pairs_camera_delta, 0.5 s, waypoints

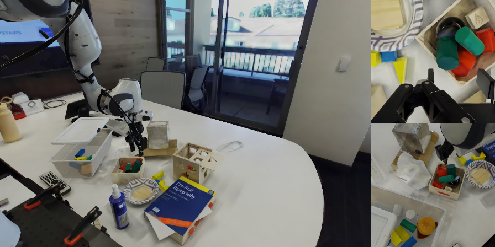R -231 136 937, -1 91 41, -77 -27 58, 60. Camera 658, 0 -90 -43

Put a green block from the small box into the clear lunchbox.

position x=+1 y=+56 z=+24 rotation rx=+1.2 ry=-4.7 rz=-2.5 grip=+1
